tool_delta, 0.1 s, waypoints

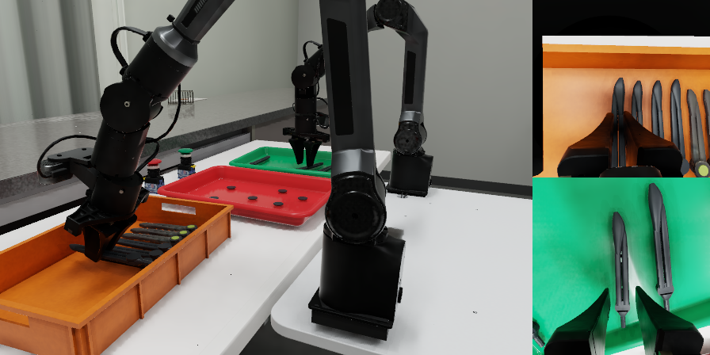R 106 258 1115, 2 100 4, 72 2 -70, 27. L -238 257 555, -39 91 13, 34 1 94, 12. Camera 293, 0 27 96, 100 0 0

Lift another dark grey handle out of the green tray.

R500500506499500500501 L499500504500500499488
